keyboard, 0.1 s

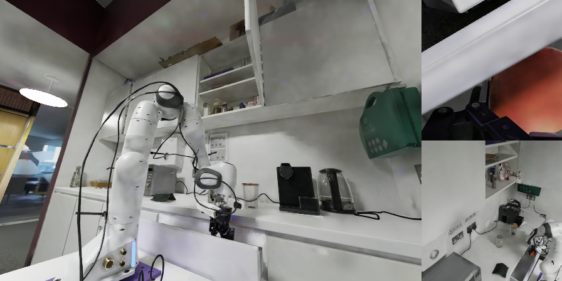R 41 264 675, -10 99 5, -53 -9 84, 76. Camera 545, -1 -26 96, 100 -4 0

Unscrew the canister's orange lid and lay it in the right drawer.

> f7 x40
